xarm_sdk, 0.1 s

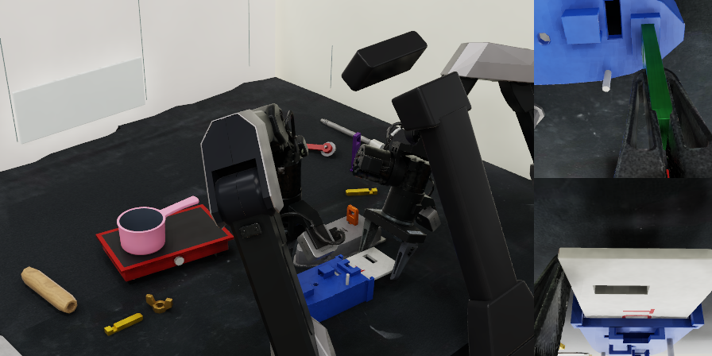R 211 -49 34, 4 39 -92, -99 11 0, 80. L 240 163 110, -1 -1 -100, 12 99 -1, 8. Camera -491 881 843, 64 -60 -49, -68 -73 0
right.set_servo_cartesian([210.7, -49.4, 33.6, 179.9, 23.3, -96.2])
right.set_gripper_position(724)
left.set_servo_cartesian([240.0, 163.4, 109.5, -179.6, -0.2, 172.9])
left.set_gripper_position(72)

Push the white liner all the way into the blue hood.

right.set_servo_cartesian([209.7, -78.1, 37.1, 180.5, 31.8, -96.8])
right.set_gripper_position(721)
left.set_servo_cartesian([240.1, 163.4, 109.5, -179.6, -0.2, 172.8])
left.set_gripper_position(0)
